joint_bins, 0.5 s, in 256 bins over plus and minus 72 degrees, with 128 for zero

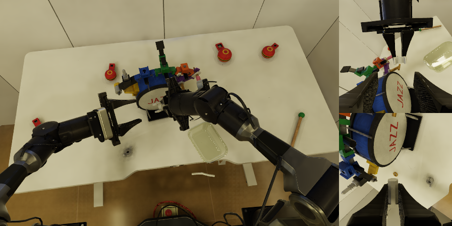R joints 38 92 -76 8 42 100, 327 -24 223, 43 46 -78, -80 -22 -56, 13. L joints -13 81 -43 81 -55 -18, 297 63 250, 36 -91 -22, -78 -16 -60, 51. Camera -7 -15 868, 43 -3 -90, -7 -100 -1

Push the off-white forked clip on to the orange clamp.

128 128 132 130 121 128 0 128 128 128 128 128 128 128
